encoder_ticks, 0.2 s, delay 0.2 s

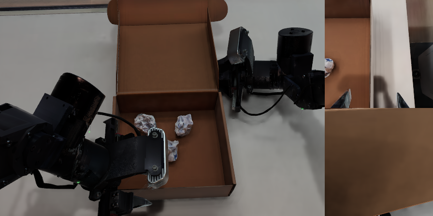R joints 7 140 85 26 -65 -27, 513 -85 27, 25 94 -21, 96 -26 -2, 17. L joints -31 92 62 -36 32 54, 255 42 84, -4 -63 -78, -100 3 2, 44. Camera 76 24 600, 53 -3 -85, -5 -100 0
2127,3639,3018,2347,1306,1745,17,1694,3099,2748,1633,2417,2665,44

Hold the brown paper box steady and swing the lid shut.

2127,3640,3018,2348,1306,1745,16,1694,3099,2749,1641,2408,2661,44
